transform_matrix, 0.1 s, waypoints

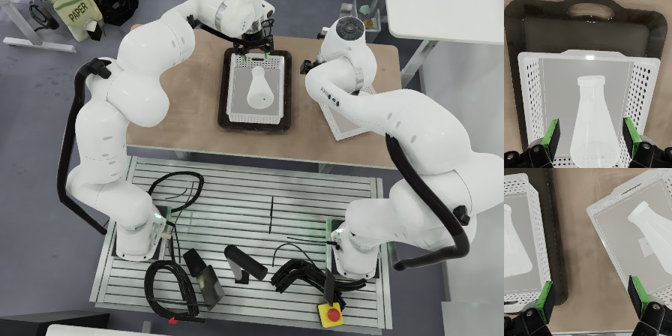R 484 -204 206, 31 1 -95, -1 -100 -2, 81. L 596 27 145, 4 -11 -99, 12 -99 11, 72. Camera -240 -9 1137, 37 1 -93, 8 -100 2
right matrix: 0.951 -0.006 0.310 0.484 -0.011 -1.000 0.013 -0.204 0.310 -0.016 -0.951 0.206; gripper: 0.081
left matrix: 0.992 0.124 0.039 0.596 0.127 -0.986 -0.111 0.027 0.025 0.115 -0.993 0.145; gripper: 0.072

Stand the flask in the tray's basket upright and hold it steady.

right matrix: 0.951 -0.006 0.310 0.480 -0.005 -1.000 -0.004 -0.211 0.310 0.003 -0.951 0.212; gripper: 0.082
left matrix: 0.992 0.126 0.026 0.601 0.128 -0.986 -0.104 0.022 0.013 0.106 -0.994 0.144
